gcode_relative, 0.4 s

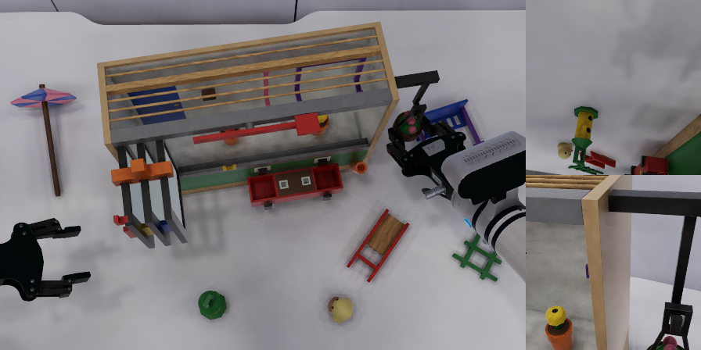R 447 -198 115, 78 34 -53, 40 -92 0, 40. L 281 240 142, 21 -84 -50, 95 30 -10, 54. Camera 156 4 868, 30 0 -96, -1 -100 0

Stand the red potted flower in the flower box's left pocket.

T1 G91 G1 X-0.6 Y0.6 Z-0.2 A0.0 B0.3 C-0.1 S54.4
T2 G91 G1 X0.0 Y0.0 Z0.0 A0.0 B0.0 C0.0 S54.0
